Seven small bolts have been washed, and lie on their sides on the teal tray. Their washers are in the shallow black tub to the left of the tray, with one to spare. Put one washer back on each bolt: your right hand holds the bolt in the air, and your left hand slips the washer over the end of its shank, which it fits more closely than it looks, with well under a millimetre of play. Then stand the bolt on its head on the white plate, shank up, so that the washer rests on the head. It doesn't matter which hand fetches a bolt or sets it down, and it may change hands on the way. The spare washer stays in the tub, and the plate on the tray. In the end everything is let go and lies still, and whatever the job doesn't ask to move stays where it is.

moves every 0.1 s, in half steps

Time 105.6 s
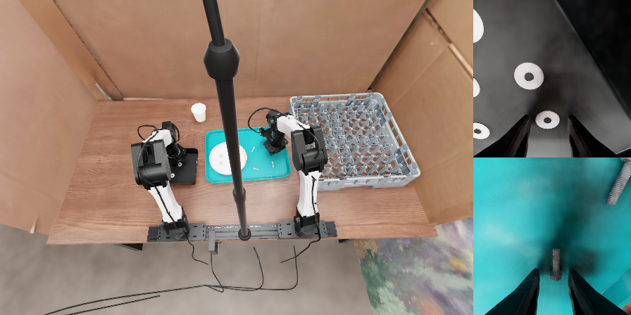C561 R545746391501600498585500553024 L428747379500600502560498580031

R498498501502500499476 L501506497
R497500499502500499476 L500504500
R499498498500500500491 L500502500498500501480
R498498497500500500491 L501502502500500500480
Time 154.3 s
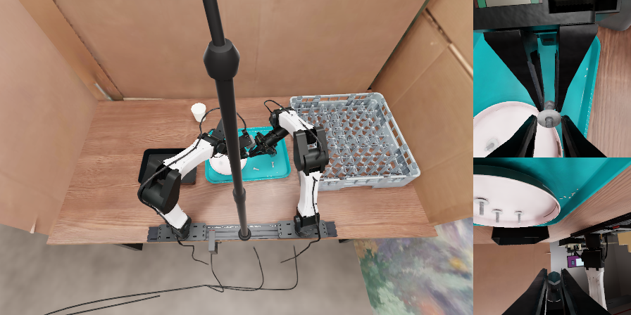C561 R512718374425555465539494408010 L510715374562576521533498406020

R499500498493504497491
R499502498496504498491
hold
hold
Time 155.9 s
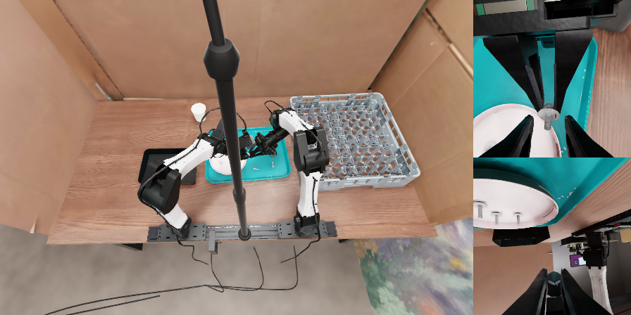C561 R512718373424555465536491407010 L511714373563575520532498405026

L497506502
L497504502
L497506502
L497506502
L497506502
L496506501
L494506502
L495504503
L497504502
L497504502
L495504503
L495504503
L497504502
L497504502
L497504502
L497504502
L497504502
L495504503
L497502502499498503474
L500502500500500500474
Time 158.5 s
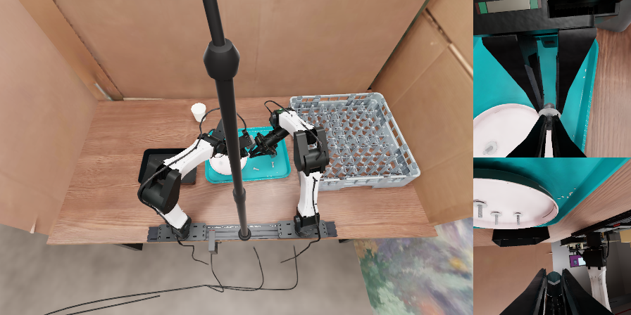C561 R512718373424555465537491407017 L510715373563575520532498405003

R499500503500500500511
hold
hold
hold
R519492511503498501511 L488496501491492511498
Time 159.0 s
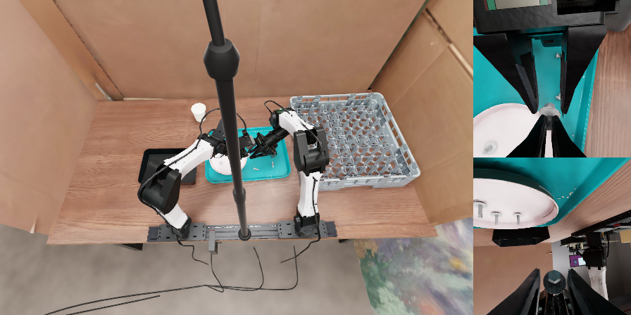C561 R512718373425555465537491407026 L510715372562576519532497405003

R538486518507494500511 L475494502482486519498
R543490521522486500505 L470494523482478527498
R543506521536478500500 L470498542486474526498
R533516509542470498500 L464510546487470531498
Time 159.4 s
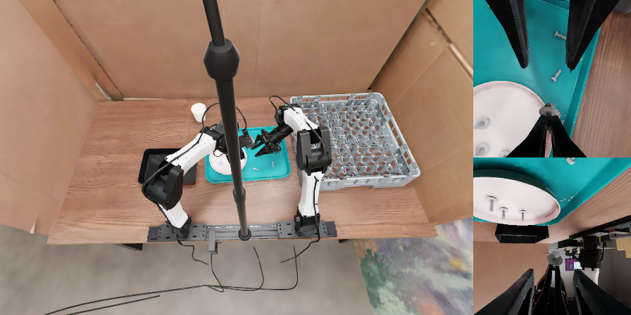C561 R518716375426558467542501409033 L506717371550586511539489409003

R528514505544466497500 L457518548485468534498
R527512504547464498500 L453518551487466535498
R525508505547462498500 L452516554489464534498
R524508500547462498500 L450518551490464536498
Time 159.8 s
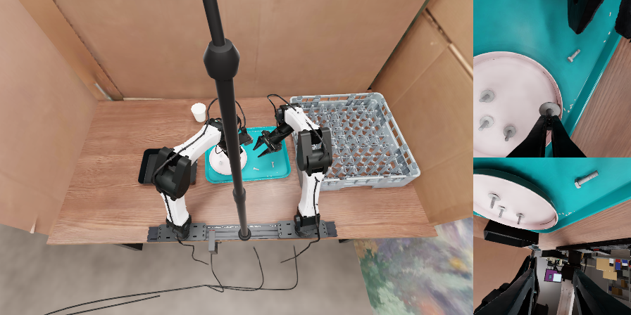C561 R520717375432565467556519419033 L500722375532595505553486416003

R523510502547462498500 L450518551491464537498
R522512497545460496500 L450524551494464538498
R520514491542458494500 L448526552495464539498
R519518489537458494500 L451538545497466536498
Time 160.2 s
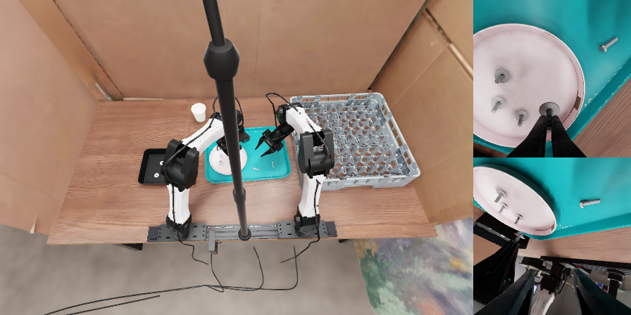C561 R523718376437573472569535437033 L494727379514599500566491425003

R518518490533462495500 L457544541501470531498
R514516488528466495500 L463540535502476525498
R511514488525470495500 L473532528504482517498
R508512487521472495500 L480526528505488511498
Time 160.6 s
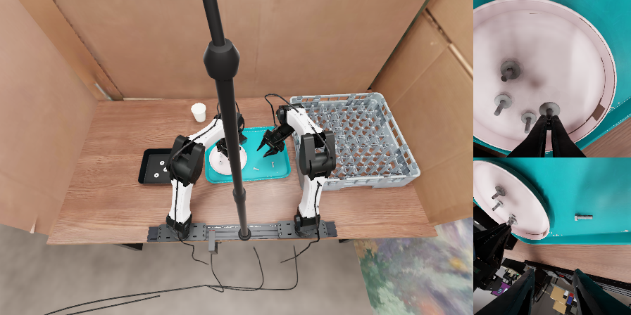C561 R525719376442578475577542453033 L491734381504600498573496431003

R507512488518472495500 L484522523507490507498
R502512489516476494500 L483526514503492508498
R502512489512478497500 L481526508501492509498
R504510488514478496500 L480526506500494507498
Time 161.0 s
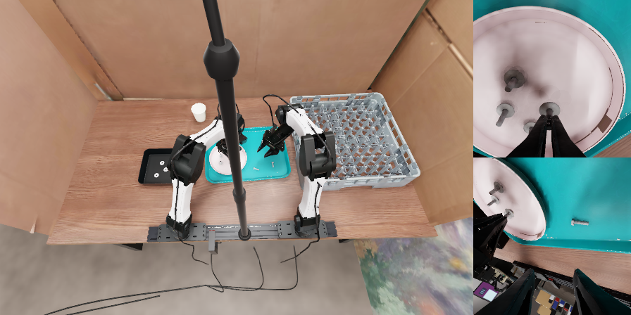C561 R526720376445580476582545463033 L491737383504600501573497432003

R504510488516474494500 L481526508500494507498
R504510488518472495500 L483526507500494507498
R504510488517474496500 L483526507500494507498
R502510489511480495500 L482520505500494507498
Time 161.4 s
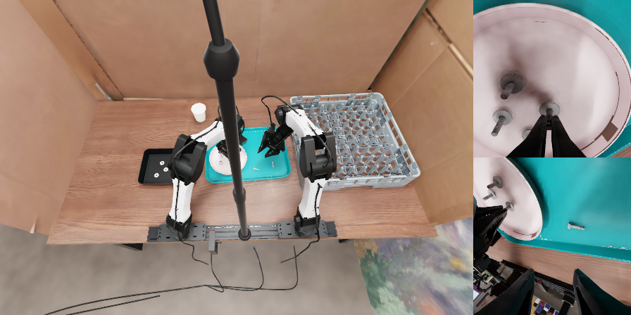C561 R527721376448583477585546475033 L491740383504600501573497432003

R502510489505486497500 L482514505500494507498
R501508490503490498500 L483510507500494507498
R499508491501492497500 L483510507500494507498
R499508491501494497500 L483510507500494507498
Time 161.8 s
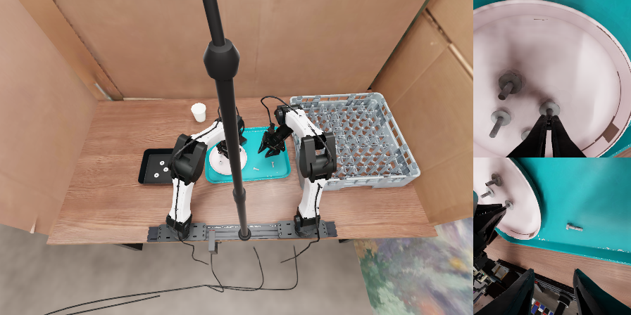C561 R527721375450583478586546478033 L491740383504600500573497432003

R499506491501494497500 L483508507500494507498
R499506491501494497500 L483508507500494507498
R499506491501494497500 L483508507500494507498
R499506491501494497500 L483508507500494507498
R499506491501494497500 L483508507500494507498
R499506491 L486506507502496506498
R499504496 L490502507
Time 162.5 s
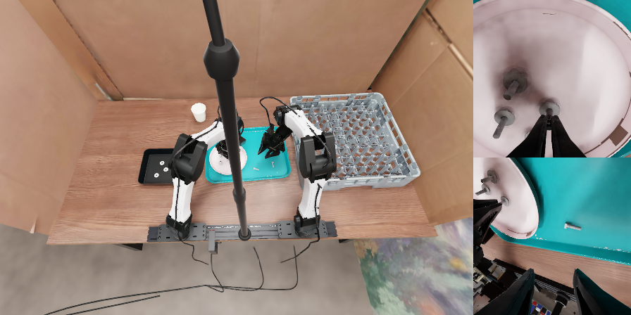C561 R527722374451584477587545480033 L489741383502600500575499434003

L495500503
hold
hold
hold
L498500501500500500520
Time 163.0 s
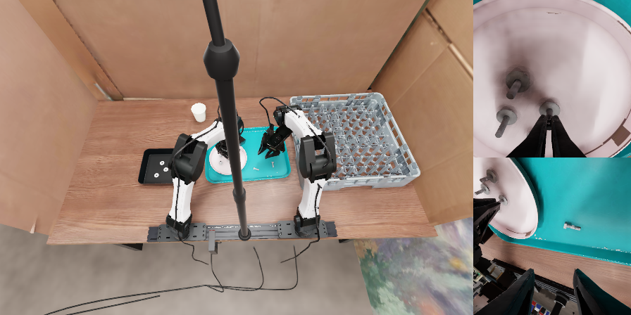C561 R527722374451584477587545481033 L489741384501600501575500434006

L500500500500500500520
R503502498509486499500 L500480500500500500513
R505506497518474498500 L500460500
R509508496525464495500 L493432504502500499510
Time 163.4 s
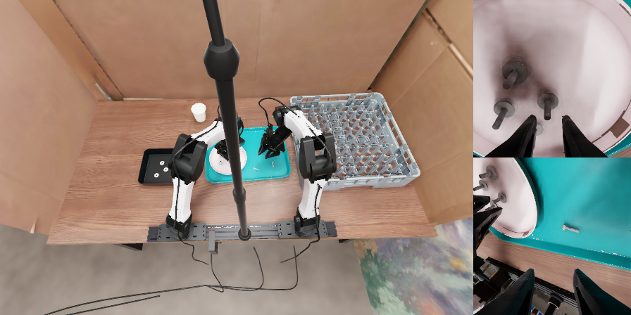C561 R527722374453586478588545489033 L488740382499600497575499434024

R511508495528458495500 L490408517508502497510
R511506498521470495500 L495420521511502495505
R511508498518470495500 L473434521514506493500
R511508498517470493500 L448444516513512494500
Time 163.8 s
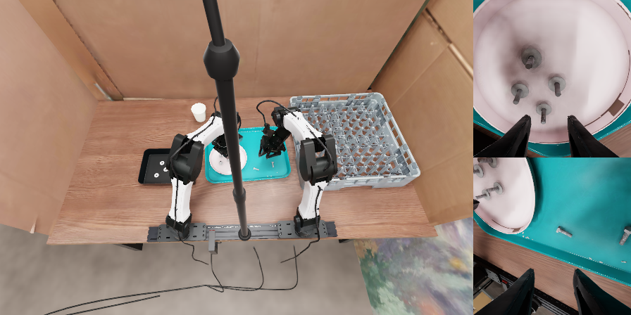C561 R529724374459589480589544510033 L484733383499600497576499435031

R509508496517470493500 L438450508511514495500
R509506499518468495500 L429464502508518497500
R511506498518466495500 L427474496505520497500
R511508498517470493500 L433478497505520497500
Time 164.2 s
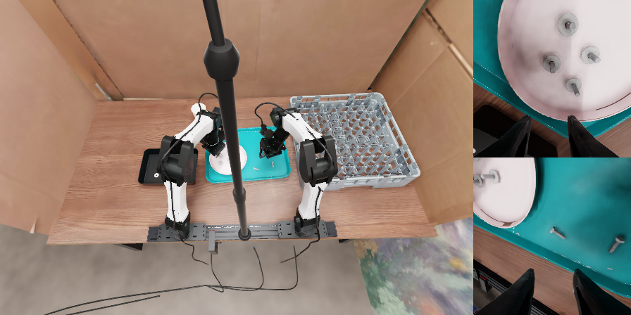C561 R530725373464592483587540528033 L471731383499600496574498433031

R511508498517468493500 L430476499508522497500
R511508498516466492500 L431474501509524496500
R511506498514468493500 L433474501508522497500
R511508498514468493500 L432476503508522497500
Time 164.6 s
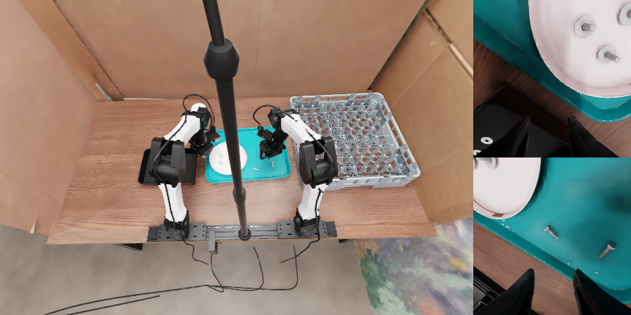C561 R531726373469594485582534545033 L458731383500600495570497429031

R511508498516466492500 L429478502508524497500
R511506498514468493500 L433478501508522497500
R511506498514466493500 L430478504511524498500
R512508499513466491500 L427478503511524498500
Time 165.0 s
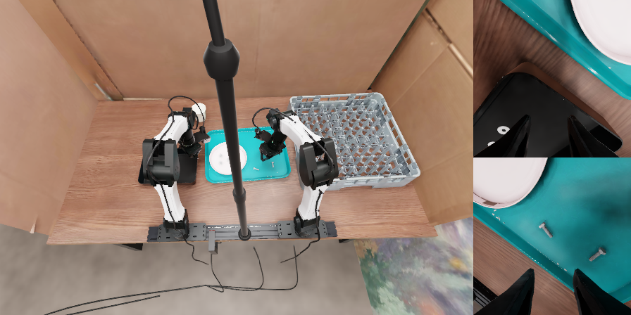C561 R532727373475596488574527561033 L445732383500600495566496425031

R511508498513468491500 L431478501509524499500
R511508498513466491500 L429478502509524499500
R511506498512464489500 L429480502509524499500
R512506499510466491500 L432480503507524500500
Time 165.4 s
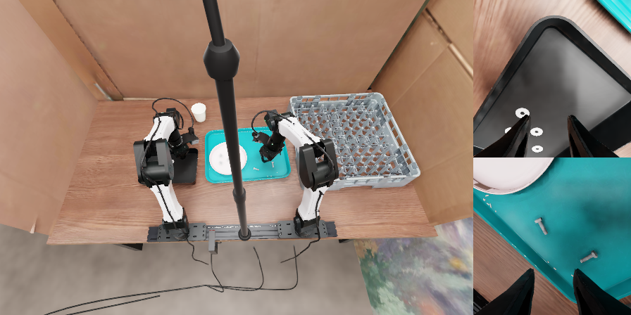C561 R533728373481598490563520575033 L432732382500600495562496421031

R512508499510466491500 L430488504507524500500
R513508498510464491500 L430496506507524500500
R511508498510468491500 L433502509507522500500
R511508498509464489500 L451530509506520501500
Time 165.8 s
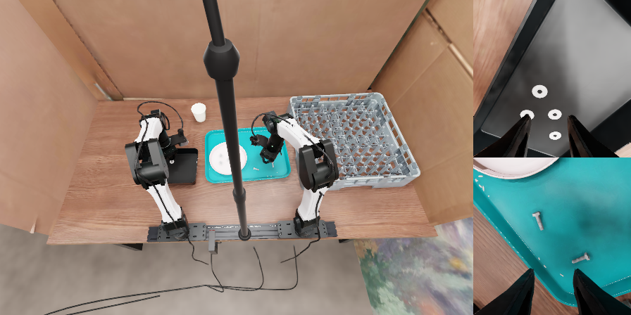C561 R534729372486599493550513586033 L420733382500600498557498418031

R512508497510460486500 L466556511504518499500
R511506498508468490500 L486552500499516498500
R513506498508464487500 L496554491496512498500
R514508500508460487500 L502554496499510498500
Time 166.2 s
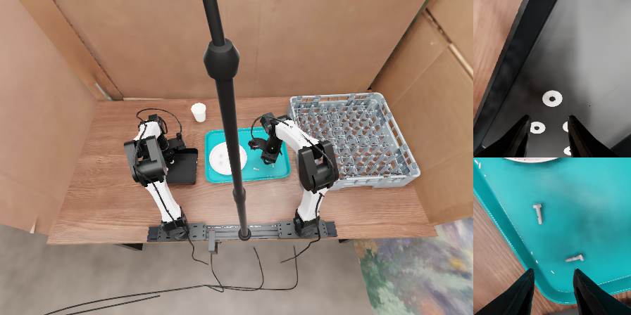C561 R535730372492600496533507594033 L416741383500600500553500415031

R513510498509452484500 L503540498499508498500
R515510497508450483500 L504524492496506498500
R492510498505464487500 L503506498
R468510500504478492500
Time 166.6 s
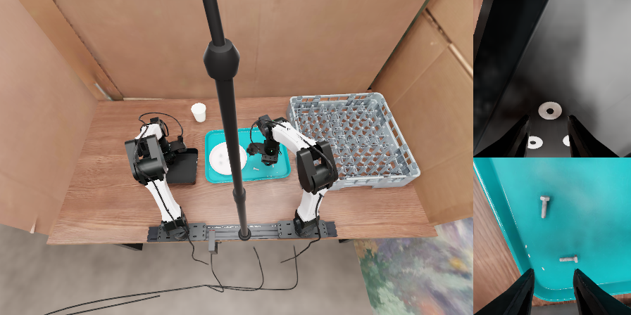C561 R535731372499600499512501599033 L416745382500600498553498415031

R447512500501490494500
R438516501
R455516509
R462526511498508497500
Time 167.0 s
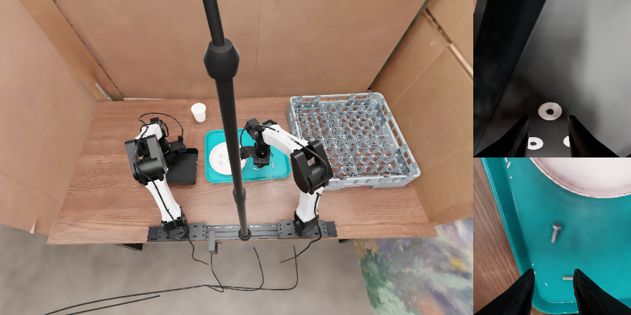C561 R526732370500600500504500600033 L416746382500600498551498414031

R467532512499510498500
R465536512499508498500
R471534510496508498500
R482534510496508498500
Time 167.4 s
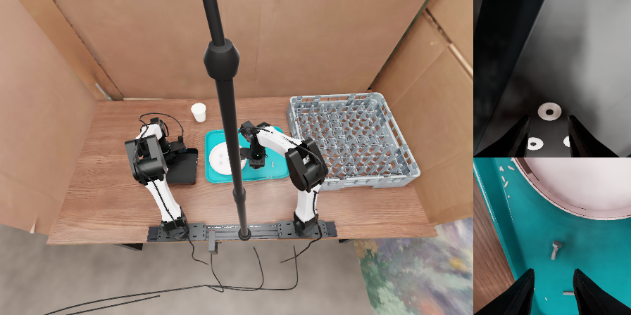C561 R522736370500600500505500600033 L416746382500600498551498414031

R488532511497508499500
R492530510497508499500
R495534503495508496500
R499540498492508496500
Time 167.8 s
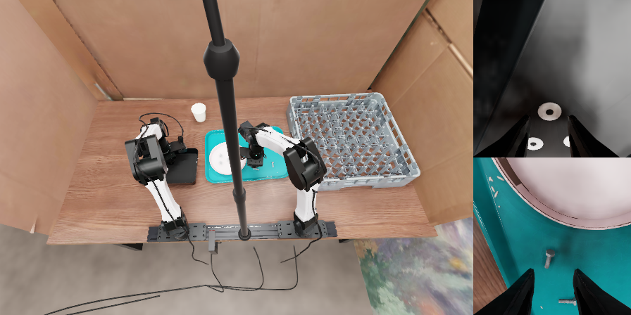C561 R520737372499600503505497600033 L416746382500600498551498414031

R499542496492506496500
R503540493492506496500
R506536491491506494500
R506532491491506494500
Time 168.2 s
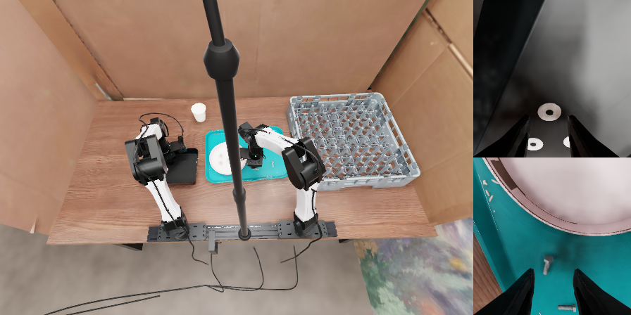C561 R520739373498600503506497600033 L417746382500600498551498414031

R504528492491506494500
R504528492491506494500
R504528492491506494500
R506528494491506494500
R506526494491506494500
R504520495492506496500
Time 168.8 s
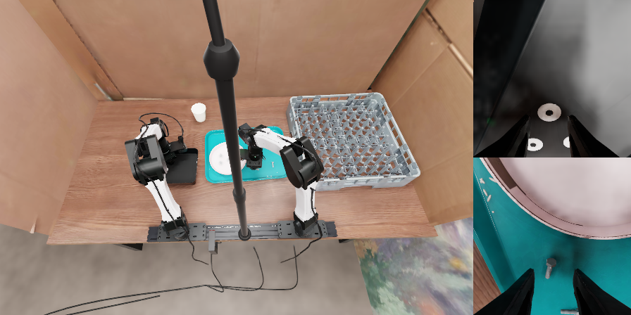C561 R520741372500600501506499600033 L417746382501600498551498414031

R503512498496504498500
R503512498496504498500
R503512498496504498500
R503512498496504498500
R503512498496504498500
R503512498496504498500
R503512498496504498500
R503512498496504498500
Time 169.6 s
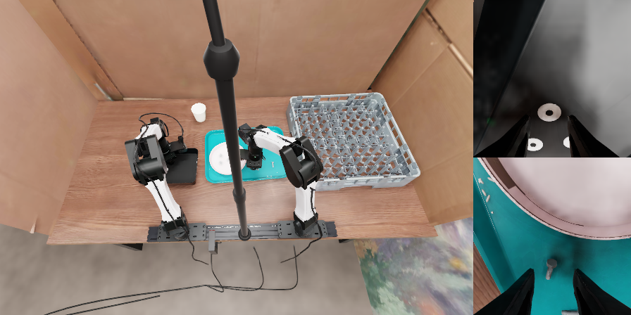C561 R520742372500600500507500600033 L417746382501600498551498414031

R503508498
R502504499
hold
hold
R502508499499512498500 L501500502
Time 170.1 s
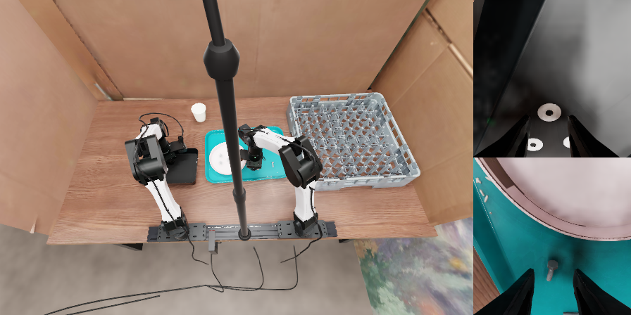C561 R520742372501600500509500600033 L417746382501600498551498414031

R502512499499522498500 L503500501503500501500
R502516499499530498500 L504502502
R501520497499534498500 L504502499504500499500
R502520496499526498491 L502502503
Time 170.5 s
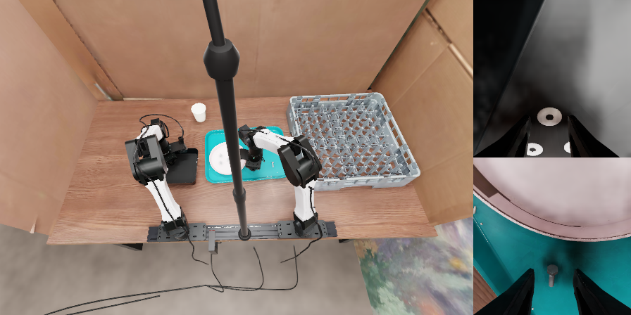C561 R520744372501600500522500598031 L417747382500600499551499414031

R502522496499516498491 L503502501
R501516497500508500495
R501510497
R501504497
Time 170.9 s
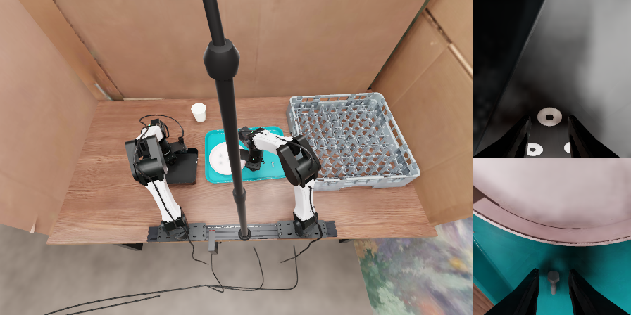C561 R520746371501600500527500596025 L417747382500600500551500414031

hold
hold
R502502499499500498475 L503504501500500500480
R500500500499500498475 L500504500499500498480
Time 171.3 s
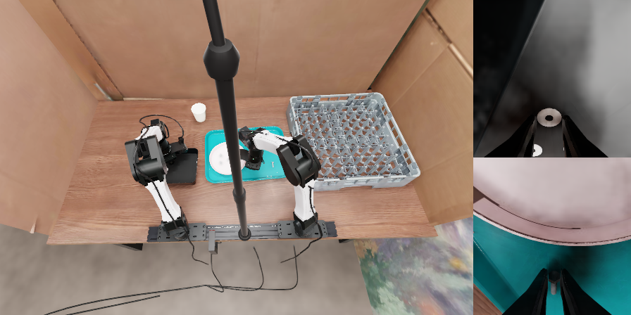C561 R520746371501600500527500596010 L417747382500600501551500414021

R500500500499500498491 L498504501500500500490
R500500500500500500491 L500502500498500501491
R500500500500498500491 L500502500498500501491
R500498500 L500500500498500501491
R500492500 L500492500
R500484500 L498484501
R499482503 L498482501
R498480504 L498480504
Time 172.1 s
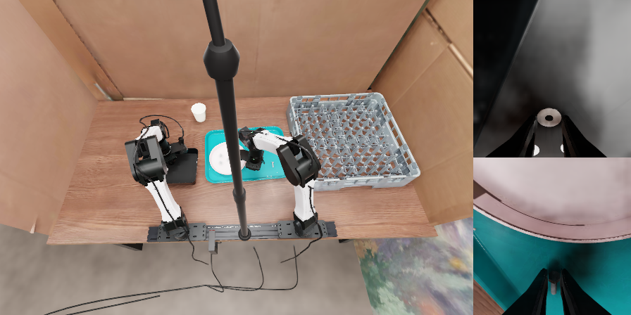C561 R521746370502600498527501596010 L417747381501600500551499414020

R496478508 L496478508
R495476511 L495476511
R493460512 L496452512
R492444513505500504491 L495428513
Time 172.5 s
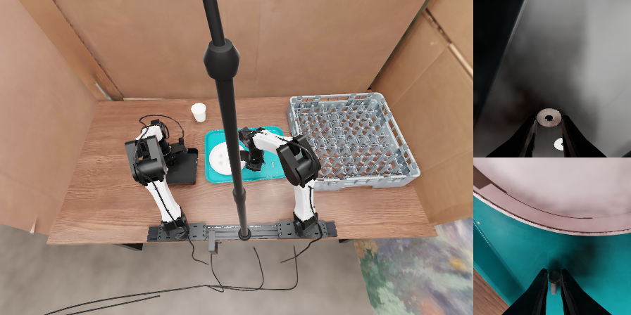C561 R522745369503600496527503596010 L418745380502600496551496414020

R488446518508542504491 L502402521510500501490
R486454522512586504491 L510390525513500498490
R487460521512584504491 L510414522512500499490
R488462518512596504491 L529426519512502497490
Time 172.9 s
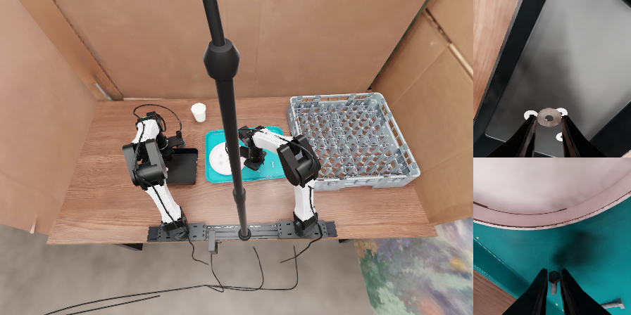C561 R521744369504600495556502583010 L419733381503600499551497414020

R489462519512606504491 L550432510510504491490
R488462518512602504491 L554432509510504491490
R488462518512606504491 L565436514514504486490
R488462518512612504491 L574448510515504483490
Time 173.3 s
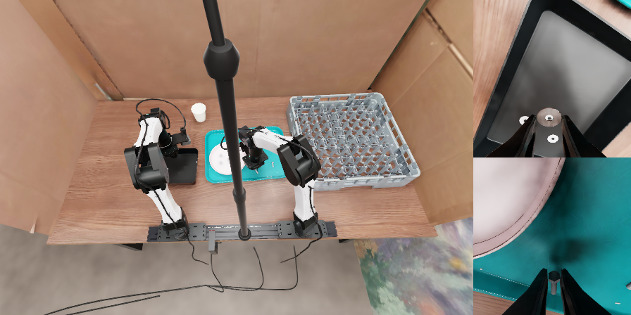C561 R521744369504600495589498545010 L428726381510600502548497412020

R487462516512606504491 L577456506512504482490
R487462516512612504491 L583464497511504481490
R487462516512616504491 L588472491507504478490
R487462516512608507491 L581476489505504479490
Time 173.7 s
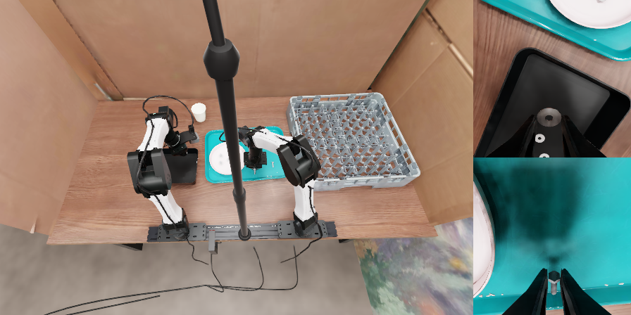C561 R520744369505600494600495492010 L441721380520598506545497411020

R485454517506584516491 L583476495508504480490
R485446520501560526491 L587474492510502479490
R485444520500540529491 L581474491508502480490
R487442523496534534491 L581474491507502478490
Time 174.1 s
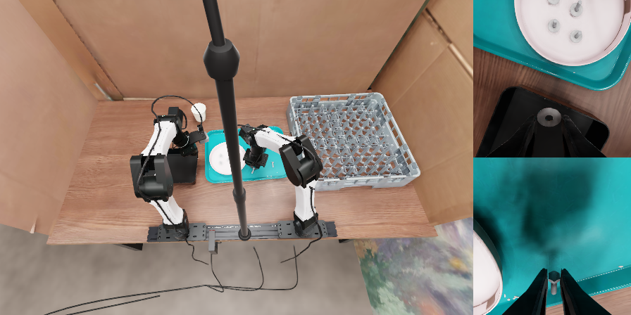C561 R519742369497600491593500463010 L454719379529595511542497409020

R487440523496530537491 L584474492507502478490
R485440524496524534491 L575478490505502479490
R482438524496524537491 L579474488505502479490
R481436525494524538491 L581474489507502478490
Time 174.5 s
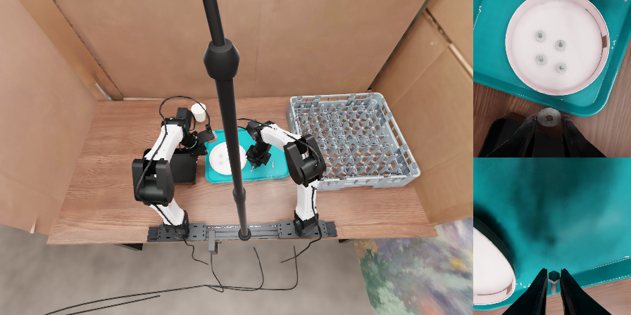C561 R519739370482597485587508451010 L466717379539591514540498408020

R484440523495522535491 L574476489507502481490
R483438526493522536491 L576476487504502481490
R482438527490524538491 L580476487505502479490
R485442527492522534491 L570478486505502482490
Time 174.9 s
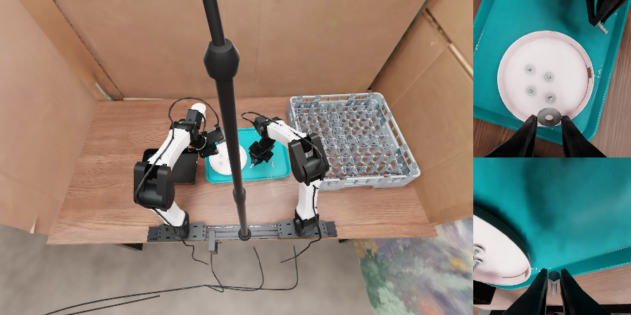C561 R518735372467592481578515440010 L479714378548586518537499407020

R485446527489522534491 L571476484503502483490
R485450524485522534491 L576476487505502482490
R485458524487520531491 L566480487503502483490
R486464526484520533491 L566488484500500486490
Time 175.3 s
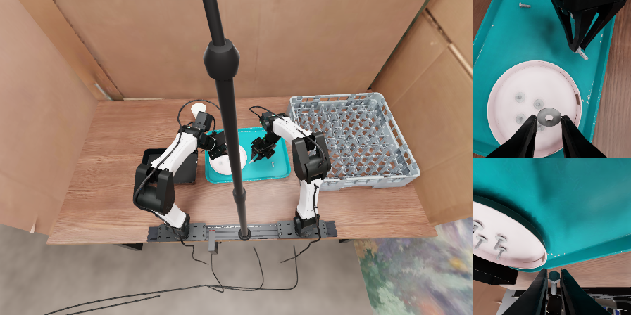C561 R517730374453586478569520431010 L490712377556580520534500406020

R487464523479520533491 L566492487502498489490
R489466527482518531491 L559494487500498493490
R487466528484518530491 L547500488
R487464528485516527491 L538502496
